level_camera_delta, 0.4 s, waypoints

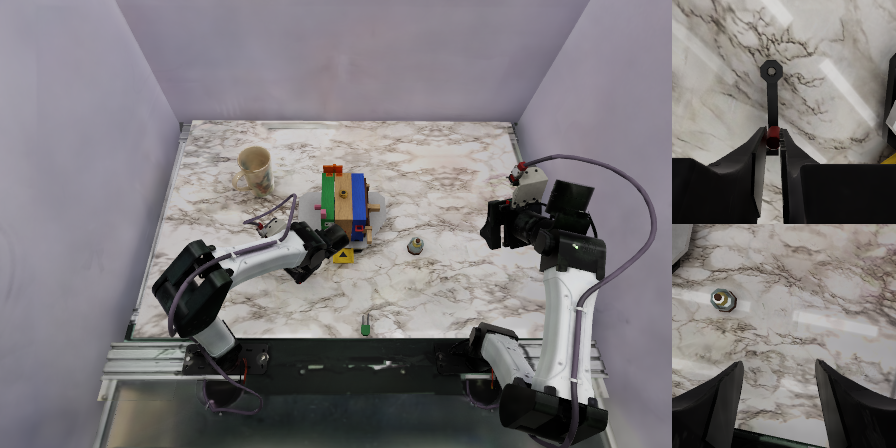R 360 710 398, -17 67 72, 97 -1 23, 60. L -94 905 373, -35 87 35, 67 -3 74, 10. Camera 951, 1 87 50, 100 -1 0

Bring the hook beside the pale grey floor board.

R500500500500500500501 L491502497500501505490
